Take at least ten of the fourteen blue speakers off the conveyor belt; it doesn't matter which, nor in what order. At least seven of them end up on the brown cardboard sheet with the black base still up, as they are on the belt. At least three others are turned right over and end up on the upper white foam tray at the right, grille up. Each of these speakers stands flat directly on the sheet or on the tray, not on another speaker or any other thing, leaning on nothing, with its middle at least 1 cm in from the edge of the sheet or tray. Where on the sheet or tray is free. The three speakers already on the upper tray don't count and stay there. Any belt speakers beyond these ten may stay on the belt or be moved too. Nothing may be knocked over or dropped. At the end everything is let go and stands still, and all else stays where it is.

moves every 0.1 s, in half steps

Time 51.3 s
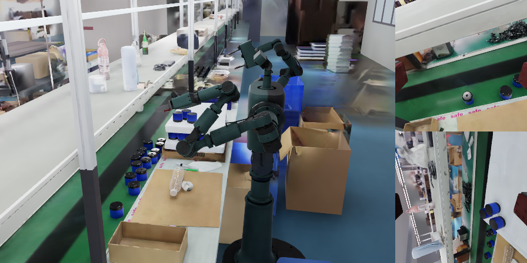C520 R554594826409540512540592493086e660615852 L464608613408536514524527593086e490643594

L492504503502500498500e500506500
L475516510505496491500e503518495
L450534515510492484500e507536491
L422556521513488478500e512554488
L402582522515484474500e518566487
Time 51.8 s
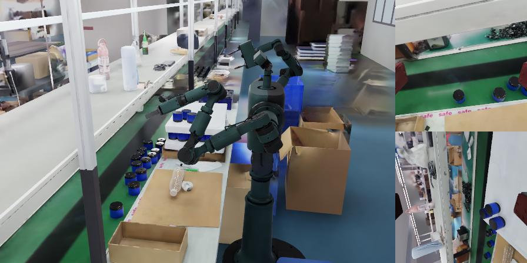C520 R554594826409540512540592494086e660615852 L450616617412546511520514597087e492651592

L389610515516480471500e524574485
L380642507516478468500e532580481
L384670494512476468500e537580479
L395696482510474470500e543580478
L415708469506474473500e545574478
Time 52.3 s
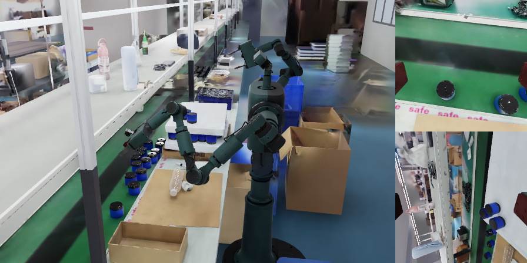C520 R554594826409540512540592494086e660615852 L419659615426567500498498600087e501672588

L438708462501476476500e546564480
L460696457499478480500e544556482
L478672459500484484500e538546485
L493632467498490486500e531532488
L501576480497494492500e515516494
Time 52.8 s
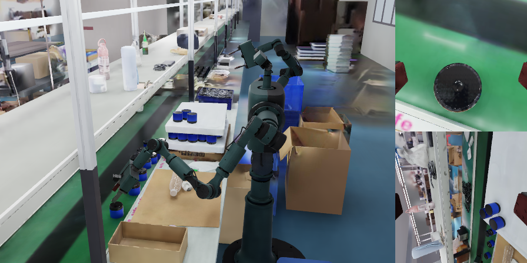C520 R554594826409540512540592494086e660615852 L411703605439578489481499598087e511684583

L501526494e506506497
L502506500
hold
hold
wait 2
L503512506500500498489
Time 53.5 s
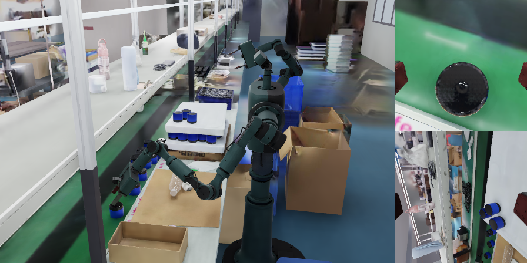C520 R554594826409540512540592494086e660615852 L411705604439578488480500598083e512685583

L505524507500500498489
L507526507
L507524505
L502524502
L500526500
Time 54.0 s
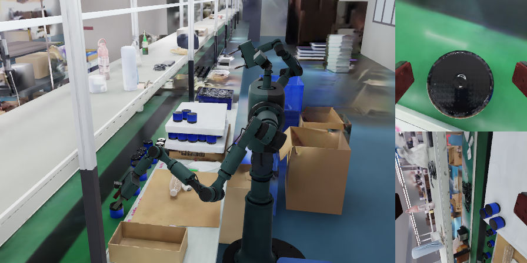C520 R554594826409540512540592494086e660615852 L412711605439578488480500598076e514687583

L502528502
L502528502
L500528500
L500520500
L502512502
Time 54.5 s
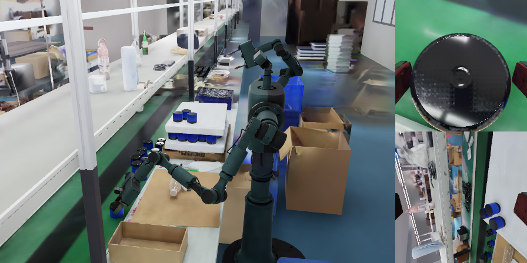C520 R554594826409540512540592494086e660615852 L412718605439578488480500598076e516690583

L500510502
L500506500500500500468
L500502500500500500468
L500500502500500500483
L500500502500500500486
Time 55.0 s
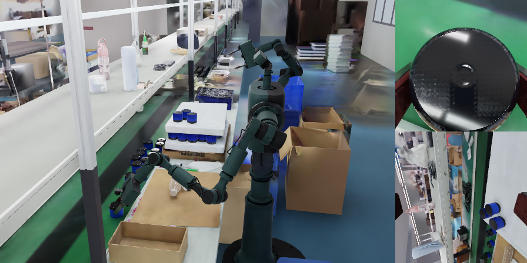C520 R554594826409540512540592494086e660615852 L412719605439578488480500598059e516690583

L500500500500500500486
L500500500500500500486
L500488500
L500476502
L500474500
L500472500
L500472500
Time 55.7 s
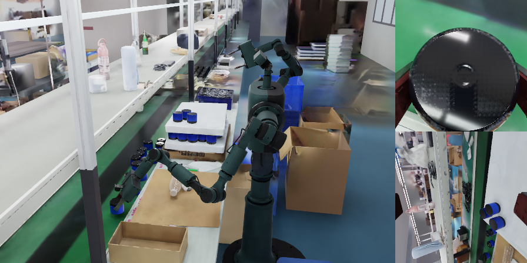C520 R554594826409540512540592494086e660615852 L412714605440579488480500598059e515688583

L498470500
L498472500
L500472500
L500484500
L500496500
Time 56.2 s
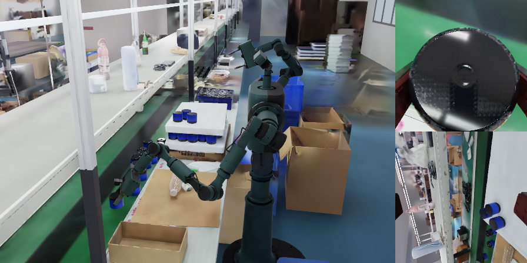C520 R554594826409540512540592493086e660615852 L412708606439579488480500598059e513687584

L500500500
hold
L514502496500496500490e508506497
L551508487498486500490e523520491
L592512477496476499490e540536484
L619514471498470498490e552542483
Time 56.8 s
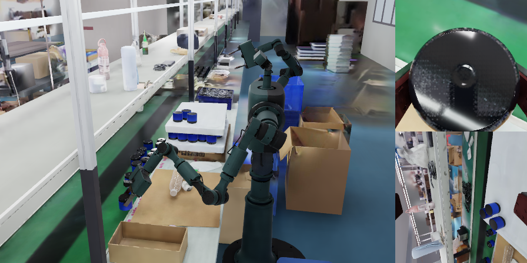C520 R554594826409540512540592493086e660615852 L426708602442578479467501594059e518691582

L629512468500466502490e558542480
L613508468502470502490e552534483
L574506480502482500490e533520489
L527504492500494500490e514508496
L504502497
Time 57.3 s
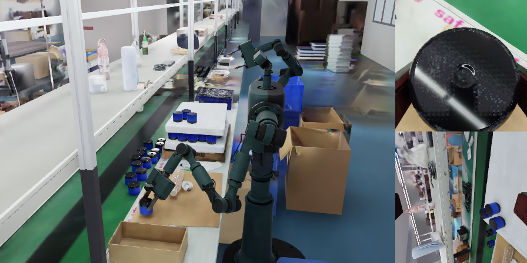C520 R554594826409540512540592493086e660615852 L446710597446578469450499587059e528697578

hold
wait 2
L500512500
L500524500
L502520500
L502512500
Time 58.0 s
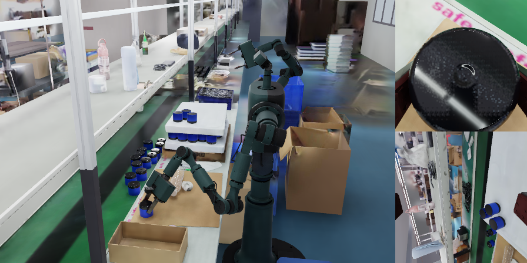C520 R554594826409540512540592493086e660615852 L446713597446578469450499587059e530698578

L500510500
L500506500500500500518
L500502500500500500518
L500500500500500500508
hold
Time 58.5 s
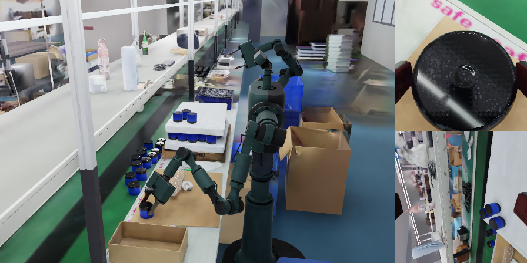C520 R554594826409540512540592493086e660615852 L446714597445578469450499587076e530699578

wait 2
L500488500
L500476500
L498472500
L498472500
L500474500
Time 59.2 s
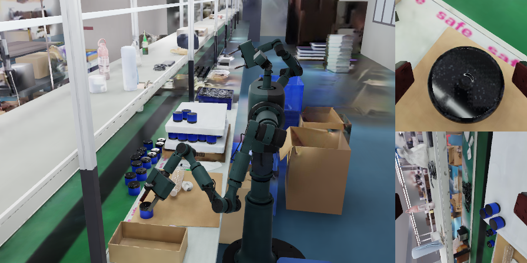C520 R554594826409540512540592493086e660615852 L446708596446578469450500586076e527697578

L500476500
L500474500
L498472502
L498470502
L500474500
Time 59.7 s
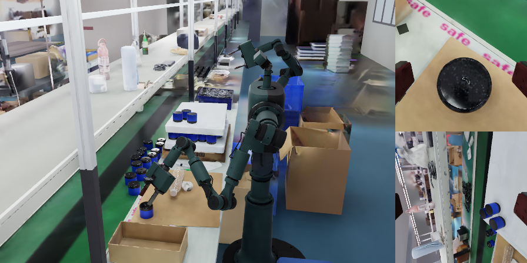C520 R554594826409540512540592493086e660615852 L446701596446578469450500587076e523694579

L500488500
hold
hold
hold
L487506522500508498500e494500513
L453520581501528496500e484502545
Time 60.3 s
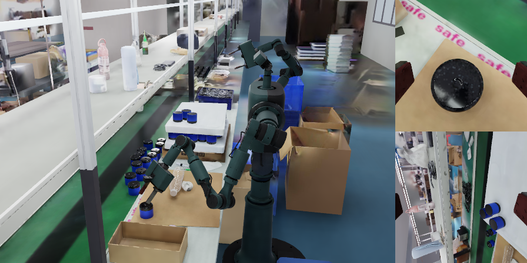C520 R554594826409540512540592493086e660615852 L443702601445579472455500589076e521694583

L420532650501550494500e473500581
L411530700501564496500e466492604
L421518717504566499500e468484607
L442508696504558501500e474480592
L469500625503536504500e484484559
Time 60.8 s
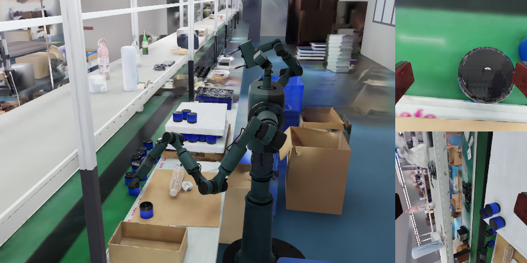C520 R554594826409540512540592493086e660615852 L424708650440580505509500600076e514691606

L490496548500512502500e495494523
L499498508
hold
hold
hold
L498512498
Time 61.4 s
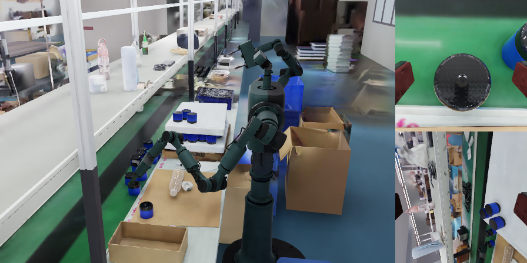C520 R554594826409540512540592493086e660615852 L423708654440579507512500599076e513691608

L497524496
L497516496
L500516498
L500524500
L500528500
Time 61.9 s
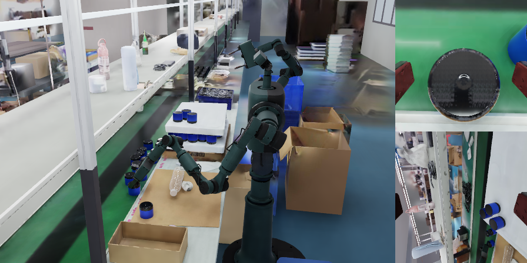C520 R554594826409540512540592493086e660615852 L423713654440579507512500599076e515692607

L502528500
L502530500
L500522500
L500512500
L500508500
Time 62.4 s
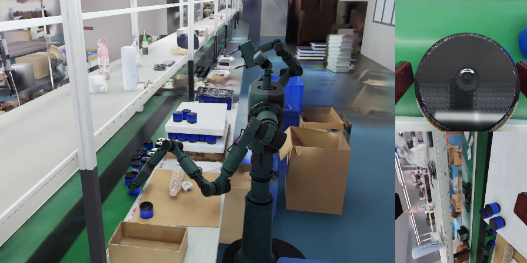C520 R554594826409540512540592493086e660615852 L423718653440579507512500599076e517694607

L500506500502500500468
L500502500502500500468
L500500500500500500483
L500500500500500500486
L500500500500500500486
L500500500500500500486
L500488500
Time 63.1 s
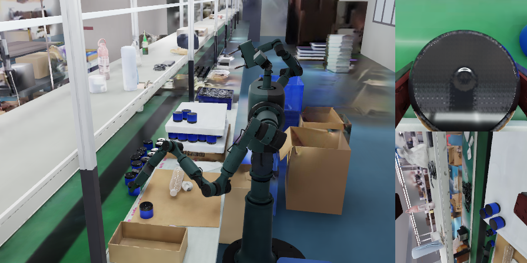C520 R554594826409540512540592493086e660615852 L423719653440580507512500599059e517694607

L500476500
L500472500
L500470500
L500472502
L498472502
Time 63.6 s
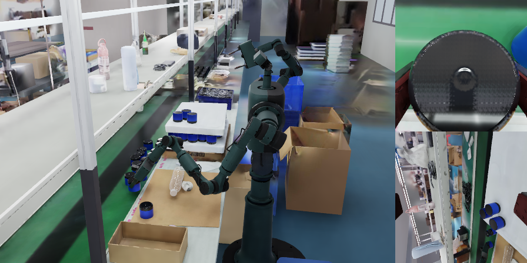C520 R554594826409540512540592493086e660615852 L423712653440580507511500599059e515692607

L500472500
L500472500
L500484500
L498494500
hold
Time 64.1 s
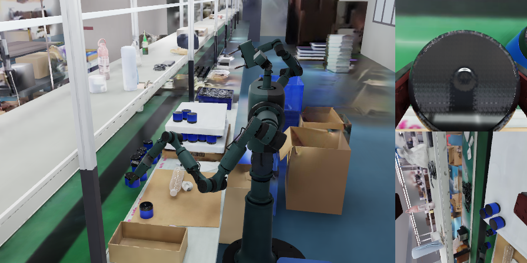C520 R554594826409540512540592493086e660615852 L423708653440580507511500599059e513691608

hold
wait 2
L505502491500494500490e504504501
L515506464498476498490e511510509
L531510433497456496490e520518515
L550514410497438496490e529524520
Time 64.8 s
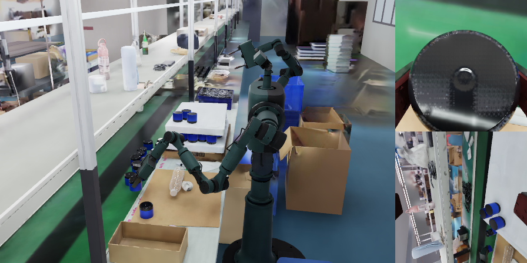C520 R554594826409540512540592493086e660615852 L428709642441581491486501599059e516693610

L567512400498428498490e534526524
L579508400500426500490e536526523
L580504408500430502490e533522522
L571502432499444504490e529518516
L545502461498466502490e517510510
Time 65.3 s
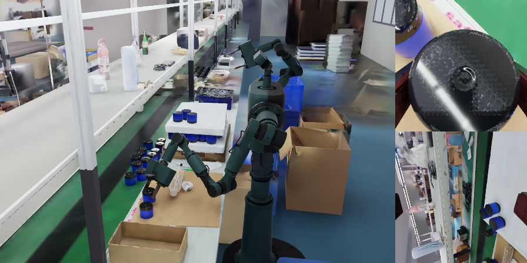C520 R554594826409540512540592493086e660615852 L447710619456580458432501573059e524699615

L516502486500488500490e507504505
L504500499
hold
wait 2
L500512500
L500524500
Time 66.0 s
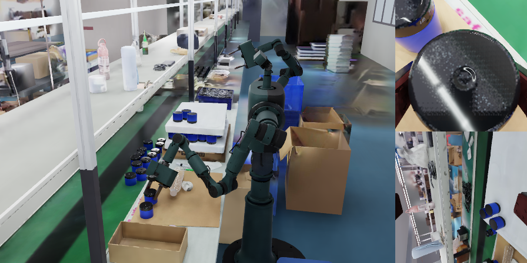C520 R554594826409540512540592493086e660615852 L448711619457580458430500571059e526700616

L500522500
L500514500
L500510500
L500504500500498500518
L500500500500500500518
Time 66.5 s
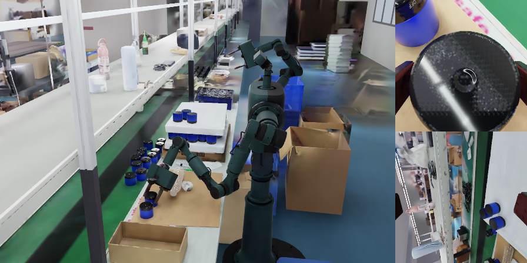C520 R554594826409540512540592493086e660615852 L448715619457580457430500571072e527701615

L500500500500500500508
hold
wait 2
L500488500
L500476500
L500472500
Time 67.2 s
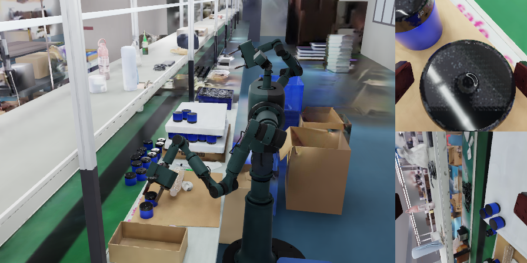C520 R554594826409540512540592493086e660615852 L448712618458580457429501571076e526700616

L500472500
L500472500
L500472500
L498472502
L498480502
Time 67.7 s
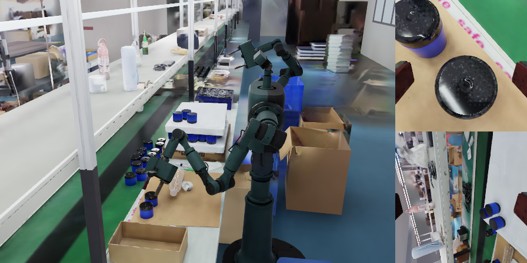C520 R554594826409540512540592493086e660615852 L448704618458580457429501570076e522697617

L500490500
hold
hold
hold
L486500514500506500500e496496503
L453500551498522502500e483486508
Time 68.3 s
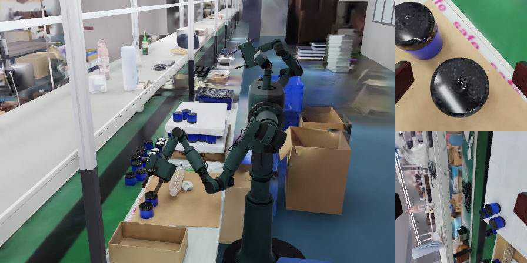C520 R554594826409540512540592493086e660615852 L445704621455579459432500574076e520695618

L417500598496542503500e470472514
L398502635496554503500e457456522
L397502658498558502500e451446527
L408506664500558500500e452440529
L424508654502552500500e455440526
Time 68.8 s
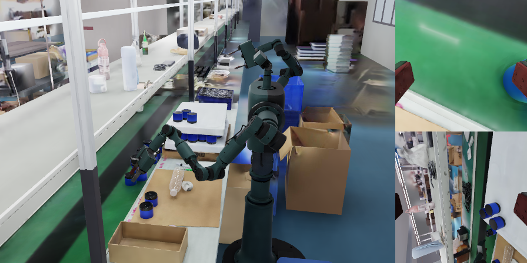C520 R554594826409540512540592493086e660615852 L420706660440578485477501597076e510683624

L443508629504544499500e465444523
L463506594502532500500e474456518
L479502553502516500500e483472510
L492498517e495488505
hold
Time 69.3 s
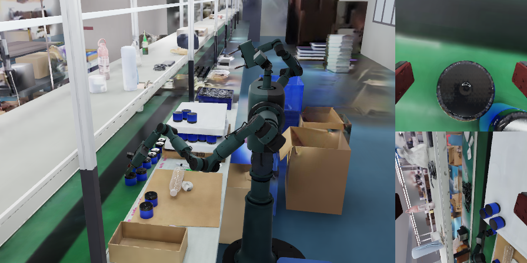C520 R554594826409540512540592493086e660615852 L413707677439579499498500600076e504675628

hold
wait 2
L500506500500488500500
L500512500500476500500
L502512500500472500500
L502512500500472500500
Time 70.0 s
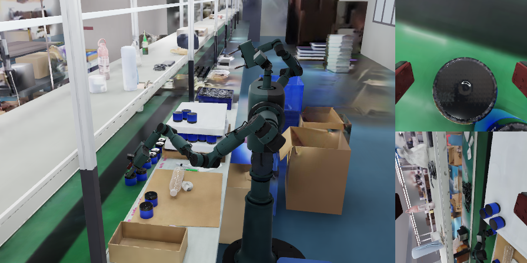C520 R554594826409540512540592493086e660615852 L413710677440579490483500599076e505672633

L500518502500486500500
L500524502
L500526500
L502528500
L502528500
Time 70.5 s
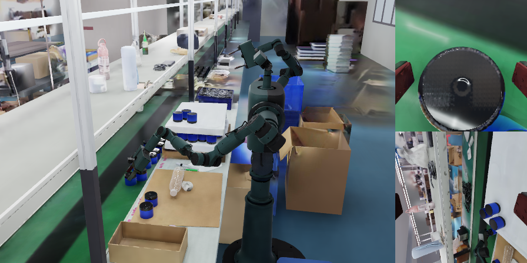C520 R554594826409540512540592493086e660615852 L413716678440579486477499597076e506672635

L500522500
L500512500
L500508500
L500506500500500500468
L500502500500500500468
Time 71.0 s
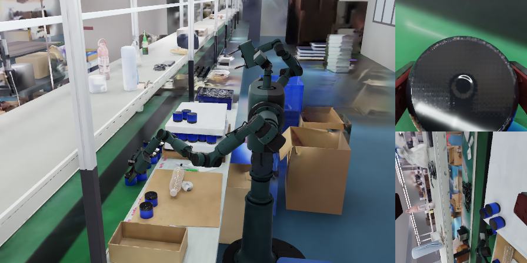C520 R554594826409540512540592493086e660615852 L413719678440579486477499597060e507673635

L500500500500500500483
L500500500500500500486
L500500500500500500486
L500500500500500500486
L500488500
L500476500
L502474500
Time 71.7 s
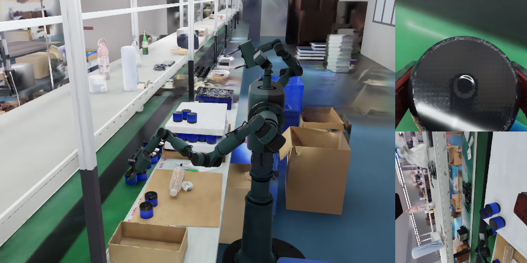C520 R554594826409540512540592493086e660615852 L414716678441579486477499597059e506673635

L500472500
L500472500
L498472500
L498472500
L500472500
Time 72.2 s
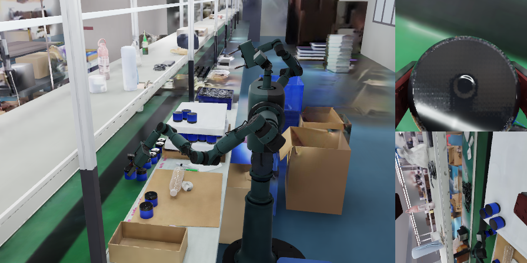C520 R554594826409540512540592493086e660615852 L413709677441579486477500597059e505670635

L500472500
L500472500
L500482500
L500494500
hold
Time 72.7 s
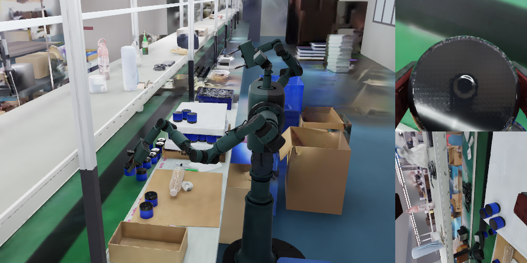C520 R554594826409540512540592493086e660615852 L413705677440579486477500597059e505670635

hold
L505502493498498500490e504506499
L519506477498492502490e511526494
L540510454498484502490e524548485
L559516431498478500490e535564479
L574518409500472500490e545574476
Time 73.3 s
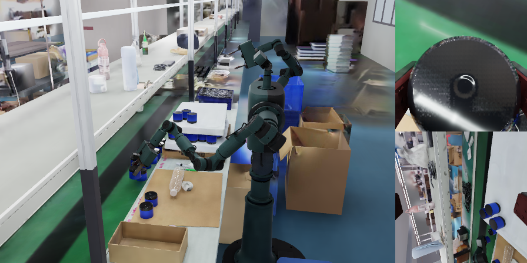C520 R554594826409540512540592493086e660615852 L423705666441578477464500593059e510679633

L589520397500466500490e553576472
L596522394500464498490e555570474
L593520402502466498490e553560476
L578518421504472497490e544546480
L550512451502482498490e529526488
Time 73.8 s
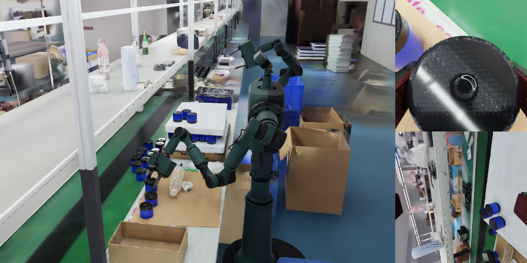C520 R554594826409540512540592493086e660615852 L446710641452579462438500579059e522695626

L518506483500492500490e510510497
L504502497
hold
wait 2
L500512500
L500524500
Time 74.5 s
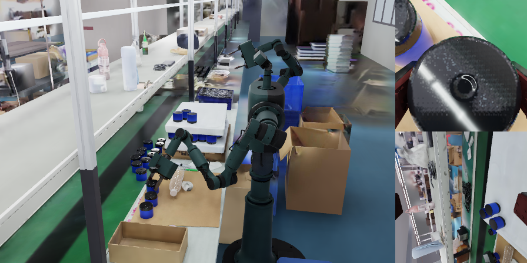C520 R554594826409540512540592493086e660615852 L447711640452579461436499577059e524696626

L500522500
L500514500
L500510500
L500504500500500500518
L500500500500500500518
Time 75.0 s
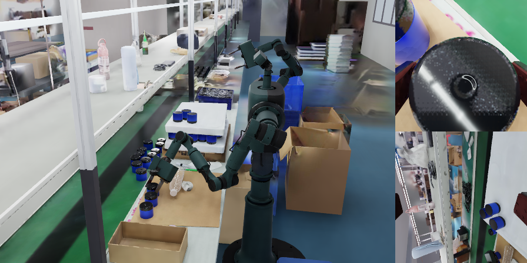C520 R554594826409540512540592493086e660615852 L447714640452579461436500577071e525697625

L500500500500500500509
hold
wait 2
L500488500
L502476500
L500472500
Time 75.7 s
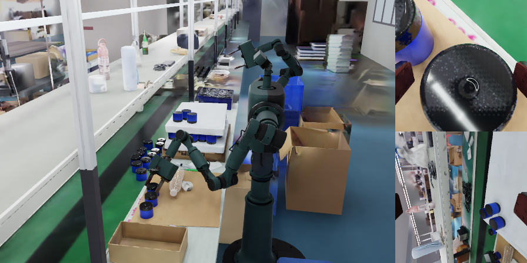C520 R554594826409540512539592493086e660615852 L447712639453579461436500577076e524696625

L498472500
L500472500
L500472500
L500472502
L500480502
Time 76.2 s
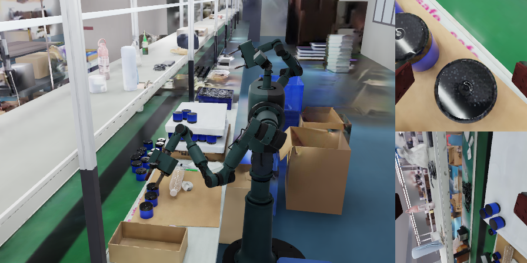C520 R554594826409540512539592493086e660615852 L447704639452579460436500577076e521694627

L498492500
hold
hold
hold
L490500514500510498500e496496501
L465500551500530498500e488488502
